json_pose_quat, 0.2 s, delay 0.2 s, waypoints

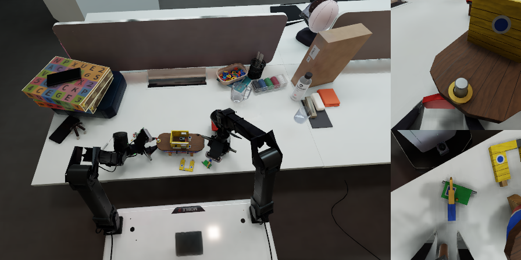R 279 -147 51, -25 24 -94, 50 86 9, 21. L 366 133 39, 44 -79 -42, -88 -48 0, 40. Camera -124 -36 981, 50 -3 -87, -7 -100 -1
{"right": {"position": [0.279, -0.147, 0.051], "rotation": [0.152, -0.247, -0.953, -0.087], "gripper": 0.021}, "left": {"position": [0.366, 0.133, 0.039], "rotation": [0.274, 0.725, -0.429, 0.464], "gripper": 0.040}}

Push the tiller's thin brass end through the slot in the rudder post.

{"right": {"position": [0.272, -0.136, 0.022], "rotation": [0.081, -0.252, -0.964, -0.032], "gripper": 0.020}, "left": {"rotation": [0.273, 0.723, -0.428, 0.467], "gripper": 0.029}}
